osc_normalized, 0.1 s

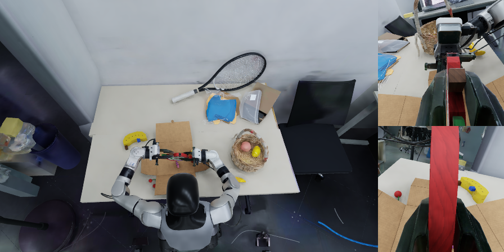R 302 20 131, 3 100 1, 98 -3 18, 14. L 291 61 202, 0 -99 -16, -98 3 -18, 14. Camera -118 -13 1174, 50 -2 -86, -5 -100 -1

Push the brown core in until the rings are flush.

[-0.005, -0.001, -0.006, -0.003, 0.002, 0.004, 1.00, 0.000, 0.000, 0.000, 0.000, 0.000, 0.000, -0.08]
